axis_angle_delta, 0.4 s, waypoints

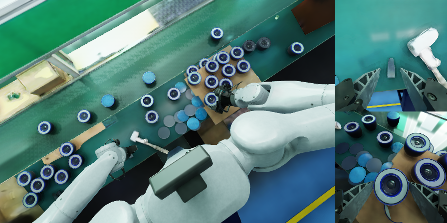R 173 -301 90, 42 28 -87, 57 -82 1, 71. L 178 202 29, -1 0 -100, -11 -99 0, 46. Camera 123 -13 908, 14 -9 -99, -55 -84 -1

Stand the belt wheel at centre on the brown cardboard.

right position: -0.2 -0.1 -0.4; rotation: 0.06 0.71 0.70 0.6; gripper: 8.3
left position: 0.0 0.0 0.0; rotation: 0.34 0.68 -0.65 0.1; gripper: 4.6
